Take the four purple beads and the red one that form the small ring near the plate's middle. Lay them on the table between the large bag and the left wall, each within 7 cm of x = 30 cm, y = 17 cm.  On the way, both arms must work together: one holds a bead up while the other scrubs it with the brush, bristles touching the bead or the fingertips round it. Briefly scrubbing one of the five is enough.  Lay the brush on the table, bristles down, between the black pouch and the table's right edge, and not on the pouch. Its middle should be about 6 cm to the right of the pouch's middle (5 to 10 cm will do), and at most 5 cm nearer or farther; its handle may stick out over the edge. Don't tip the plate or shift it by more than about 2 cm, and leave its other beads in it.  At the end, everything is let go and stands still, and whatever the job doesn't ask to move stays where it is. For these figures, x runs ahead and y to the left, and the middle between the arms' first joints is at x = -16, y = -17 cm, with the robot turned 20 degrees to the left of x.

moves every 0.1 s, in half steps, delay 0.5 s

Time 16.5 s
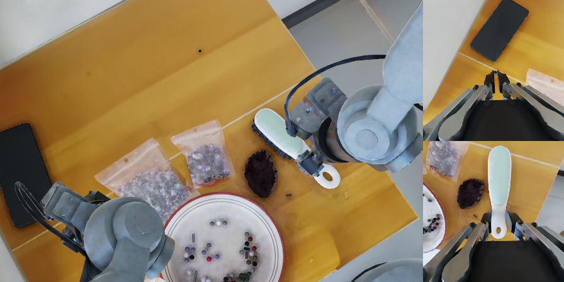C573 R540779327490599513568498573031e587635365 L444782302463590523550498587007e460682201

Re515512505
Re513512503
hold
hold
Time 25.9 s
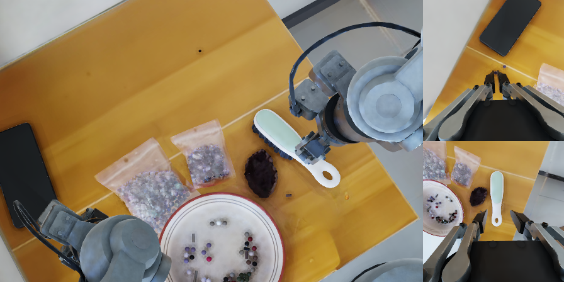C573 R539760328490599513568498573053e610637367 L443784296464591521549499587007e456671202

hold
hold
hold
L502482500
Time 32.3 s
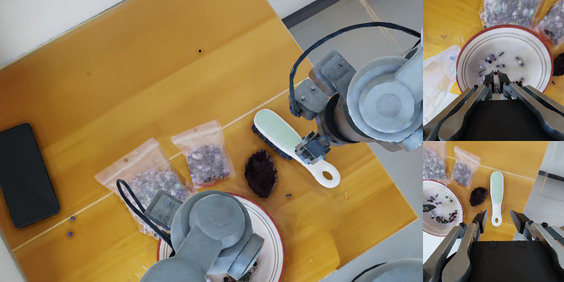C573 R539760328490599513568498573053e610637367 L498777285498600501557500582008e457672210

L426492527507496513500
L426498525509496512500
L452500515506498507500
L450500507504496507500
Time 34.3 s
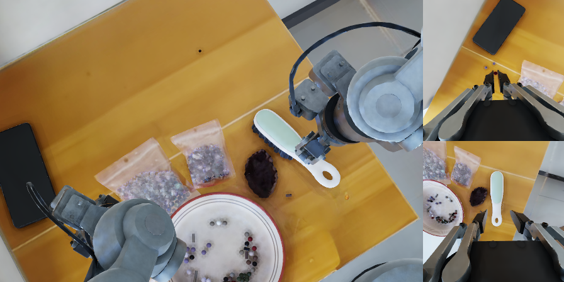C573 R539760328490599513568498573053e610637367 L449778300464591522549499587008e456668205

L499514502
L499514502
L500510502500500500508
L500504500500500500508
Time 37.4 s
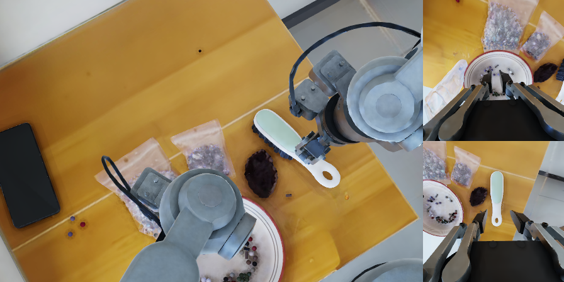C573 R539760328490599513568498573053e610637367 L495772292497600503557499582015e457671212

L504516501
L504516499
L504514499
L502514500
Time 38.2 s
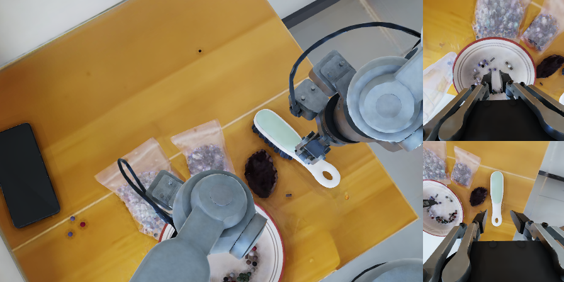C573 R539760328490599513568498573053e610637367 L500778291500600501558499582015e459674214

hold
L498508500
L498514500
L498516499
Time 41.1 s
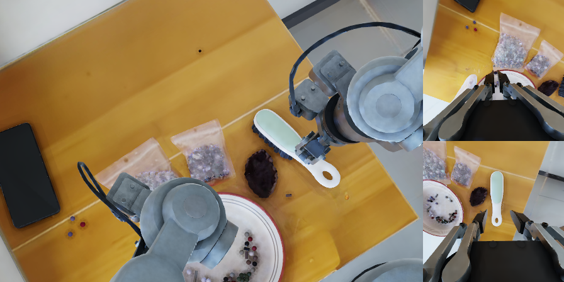C573 R539760328490599513568498573053e610637367 L478769295484598512554499584007e456667207

L420508492508494515500
L449508493504496507500
L464526494504498507500
L469538497506498509500
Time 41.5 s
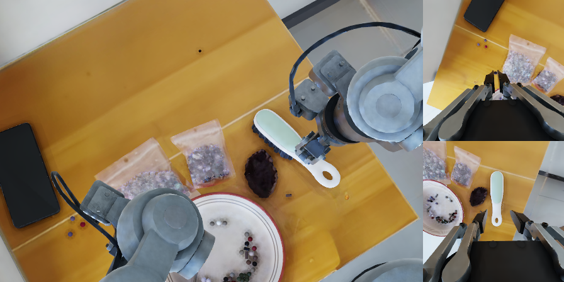C573 R539760328490599513568498573053e610637367 L466769296477596516553499585007e455665203

L473544490504496507500
L476534493501498506500
L479528497501498504500
L487518499e505518497
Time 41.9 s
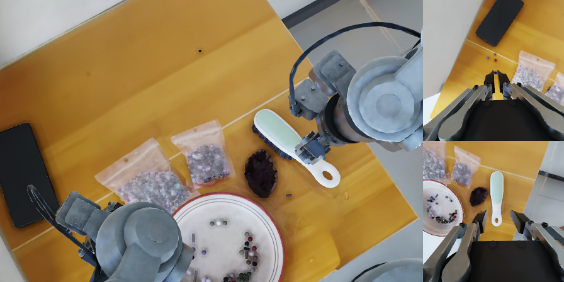C573 R539760328490599513568498573053e610637367 L453772295468592521551498586007e455666200

L494516499e505518497
L496516501
L494516501
L497514503
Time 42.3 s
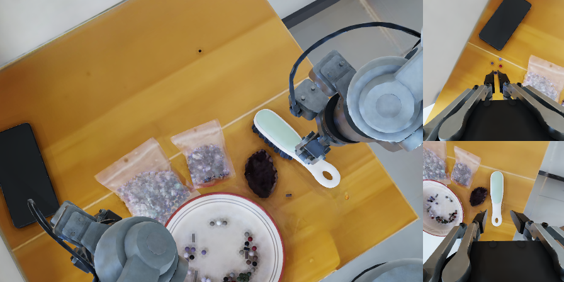C573 R539760328490599513568498573053e610637367 L449778294464591521549499587007e456669199

L499516502
L498516500
L500510500500500502509
L498504500500500502509
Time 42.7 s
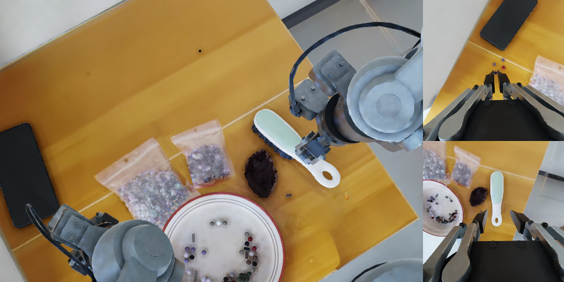C573 R539760328490599513568498573053e610637367 L448781294464591521549499587007e456671199

L502502501500502500507
hold
hold
hold
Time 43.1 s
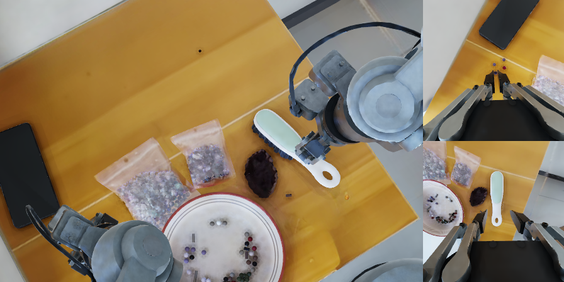C573 R539760328490599513568498573053e610637367 L447783294463591521549499587009e457672200

hold
L504482501
L508464500
L529438501496502491500
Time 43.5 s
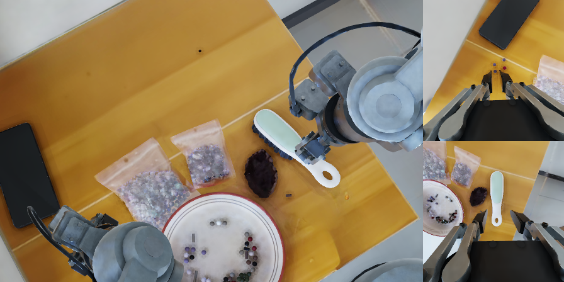C573 R539760328490599513568498573053e610637367 L447783294463591522549499587015e456671200

L548420505490504484500
L559434517492504485500
L566464520495504487500e500504518
L575488513492506485500e503514524
L576494507492504485500
L574496501493504487500
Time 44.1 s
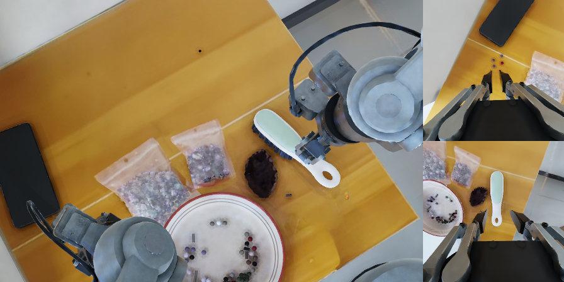C573 R539760328490599513568498573053e610637367 L455772294471594517550500586015e456669200

L575500497493504487500
L573500489491504486500
L572500481491504486500
L569500478493504487500
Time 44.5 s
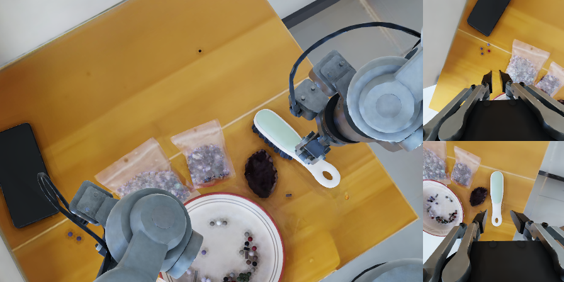C573 R539760328490599513568498573053e610637367 L467769295479597513552500585015e456668204

L565512479493504487500e500500510
L553520482493504489500e501502512
L536520486494504491500
L530518489496502493500
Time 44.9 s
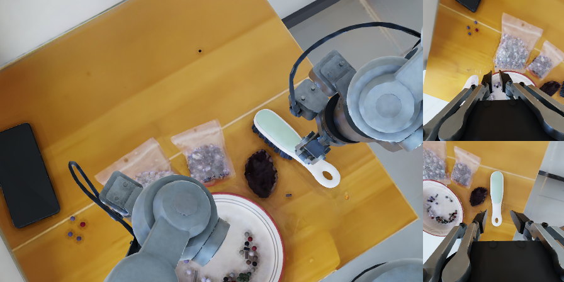C573 R539760328490599513568498573053e610637367 L484770292490599507555500584015e456670208

L524516490497502495500
L519510492
L512510497
L508514498
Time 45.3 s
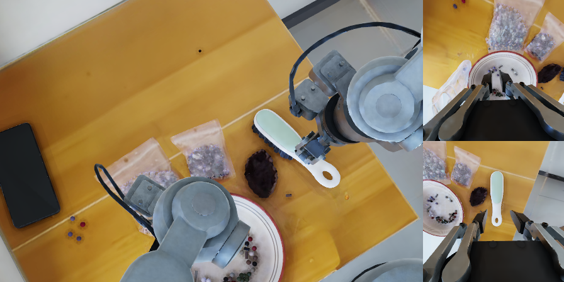C573 R539760328490599513568498573053e610637367 L493772289497600503557499582015e457671209

L506516499
L504516499498498499500
L506516499
L506514499
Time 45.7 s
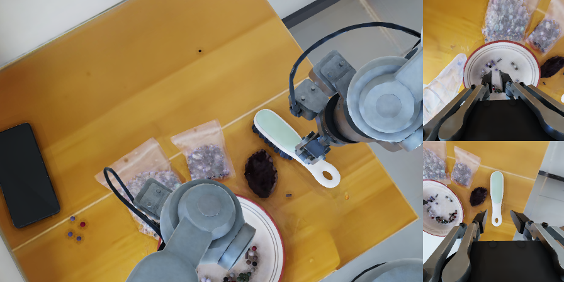C573 R539760328490599513568498573053e610637367 L497775288499600502558499582015e457672210

L503508497
hold
hold
hold
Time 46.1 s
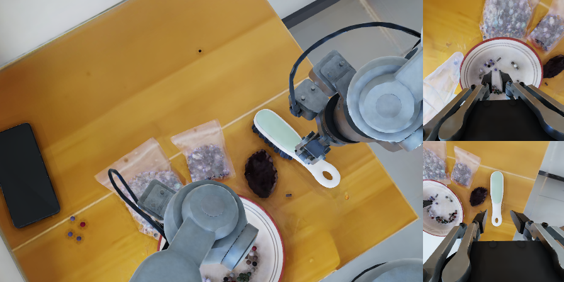C573 R539760328490599513568498573053e610637367 L497778288500600501557499582015e458674211

L498508500
L498514500
L500518500
L500516500
L500516500
L500516500
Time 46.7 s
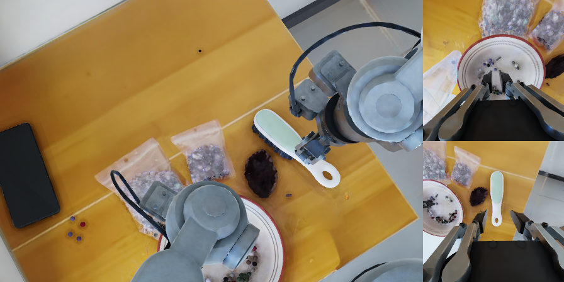C573 R539760328490599513568498573053e610637367 L498779288500600501557499582015e458675211

L502510500500502500494
L500504500500502500494
L500500500500500500492
hold
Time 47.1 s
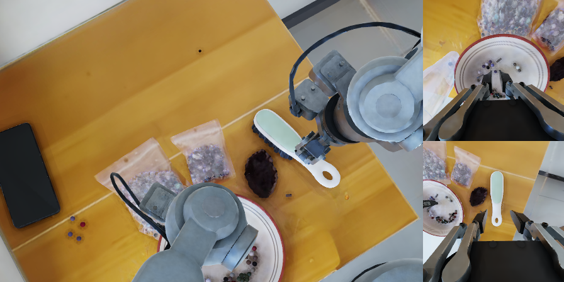C573 R539760328490599513568498573053e610637367 L497782288500600501557499582015e459676211

hold
hold
hold
hold
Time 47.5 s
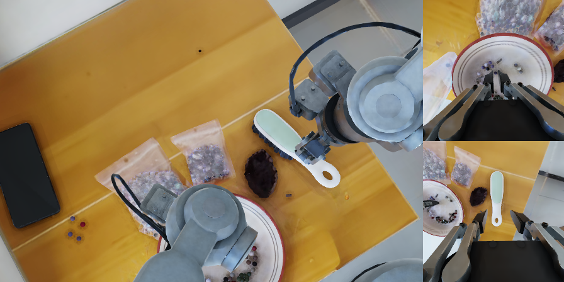C573 R539760328490599513568498573053e610637367 L497783288500600501558499582008e459676212

L496482501
L492466502
L468438512508498508500
L449420518512496518500
L437442523512496518500
L435472527512496516500
L431490522509494514500
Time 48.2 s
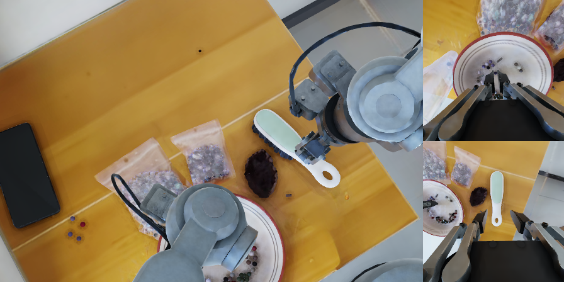C573 R539760328490599513568498573053e610637367 L497781288500600500557500582007e458674211

L428496519507496513500
L424498516508496515500
L423500512508494515500
L426504507509494514500e495484487
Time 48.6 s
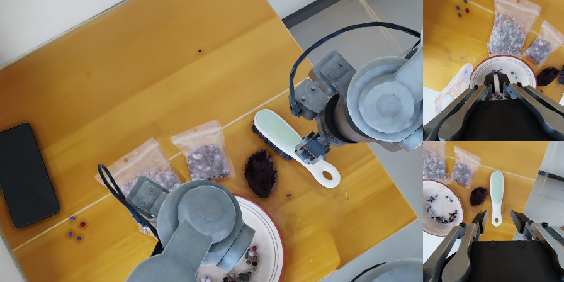C573 R539760328490599513568498573053e610637367 L486770292488599509555499583007e456669208

L423508505509496514500e496488482
L424510499508496515500
L442528499507494513500
L465542498504496509500
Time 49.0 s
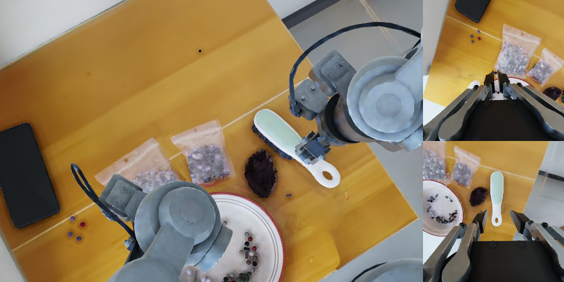C573 R539760328490599513568498573053e610637367 L472769296479597514553500585007e455667206

L478544495503498505500
L482534500503498505500
L483528498501498506500
L492518500
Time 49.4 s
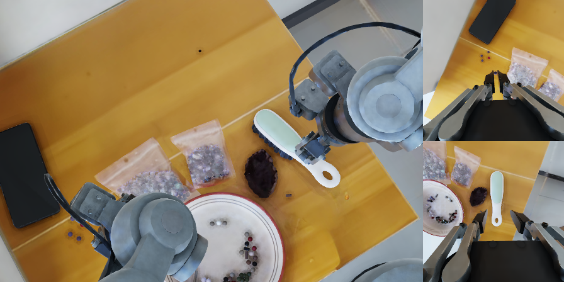C573 R539760328490599513568498573053e610637367 L457773298467592520550499586007e455667204

L496516499
L494514501e505514497
L496516499e505516497
L498516500
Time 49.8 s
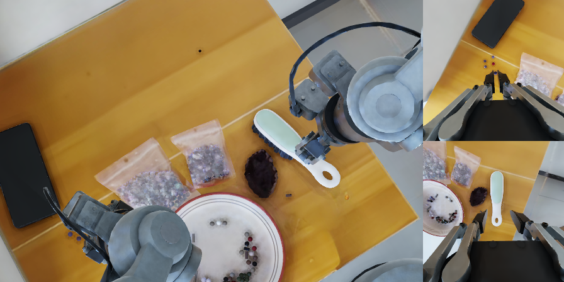C573 R539760328490599513568498573053e610637367 L453778298464591522549499587007e456670204

L496516501
L497512503
L498506500500500500509
L500502500502500500509
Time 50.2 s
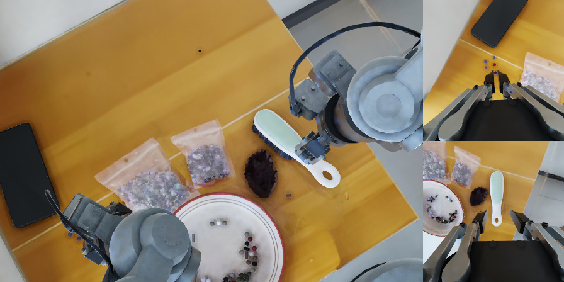C573 R539760328490599513568498573053e610637367 L452781297463591521549499587007e457672204

L500502500500500500507
hold
hold
hold
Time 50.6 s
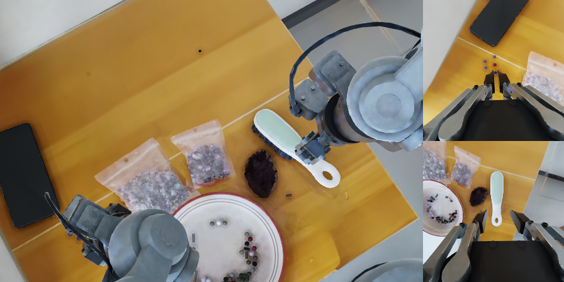C573 R539760328490599513568498573053e610637367 L452784298464591521549499587008e457673204

hold
L500490500
L500478500
L503454503
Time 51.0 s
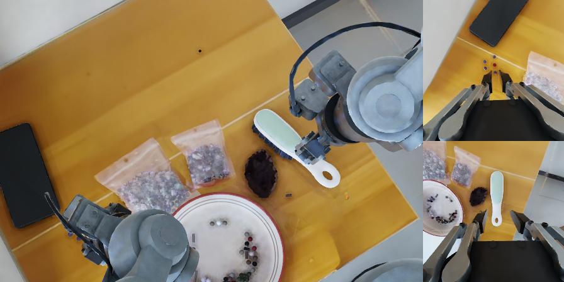C573 R539760328490599513568498573053e610637367 L452784298464591522549499587015e457673204

L503438503
L504444507
L505460505
L504482501e500502490
L500492502e502506491
hold
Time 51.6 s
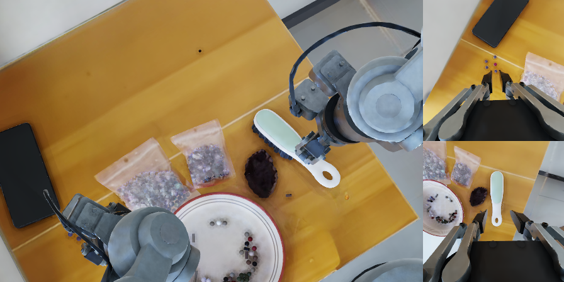C573 R539760328490599513568498573053e610637367 L453777297464591521549500587015e456671203

hold
hold
hold
hold
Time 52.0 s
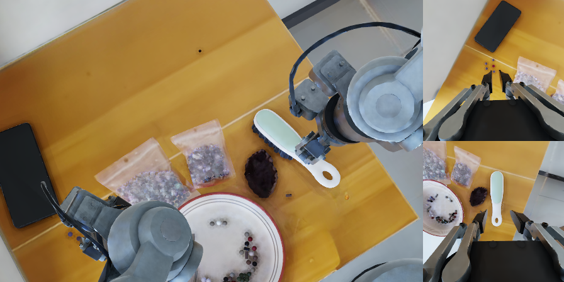C573 R539760328490599513568498573053e610637367 L453772298464591521549499587015e456669202

hold
hold
hold
hold
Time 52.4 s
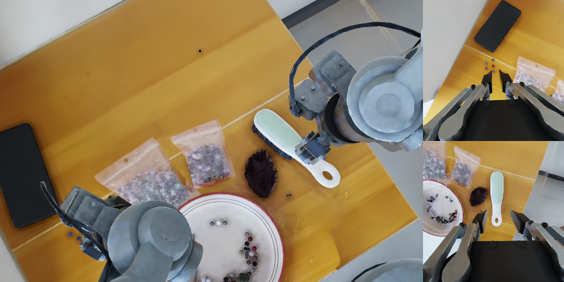C573 R539760328490599513568498573053e610637367 L453772298464591521549499587015e456670202

hold
hold
hold
hold
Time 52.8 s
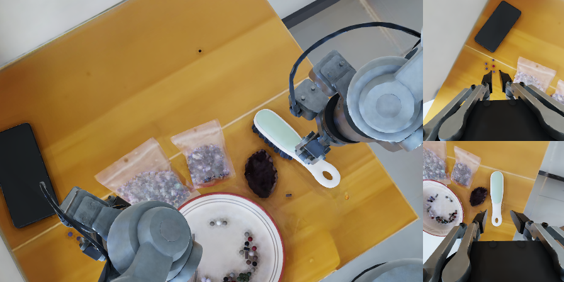C573 R539760328490599513568498573053e610637367 L453772298464591521549499587015e456670202

hold
hold
hold
hold
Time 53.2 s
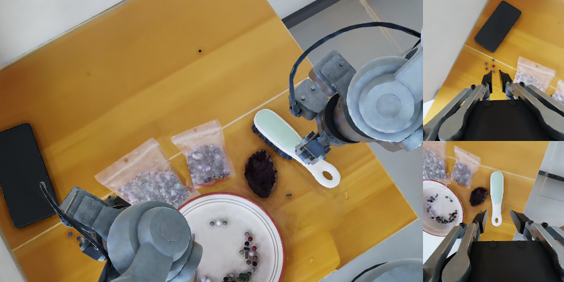C573 R539760328490599513568498573053e610637367 L453772298464591521549499587015e456670202

done
